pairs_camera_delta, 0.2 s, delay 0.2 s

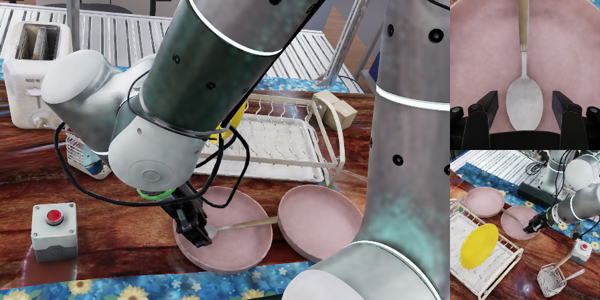R -43 164 865, 37 60 71, 19 70 -69, 54. Camera 732, 20 -71 -68

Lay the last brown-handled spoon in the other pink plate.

position x=+0 y=-5 z=-4 rotation rx=+0.1 ry=+0.4 rz=+0.5 grip=-1
